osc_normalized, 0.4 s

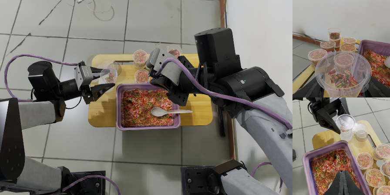R 257 -40 231, 27 70 -66, 93 -36 0, 0. L 316 99 128, 32 -94 -13, -94 -33 3, 44. Camera 60 1 727, 30 -3 -95, -4 -100 2

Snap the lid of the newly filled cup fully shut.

[-0.011, -0.259, 0.056, -0.064, 0.014, -0.246, 1.00, 0.262, -0.100, -0.017, -0.020, -0.023, -0.041, 0.04]
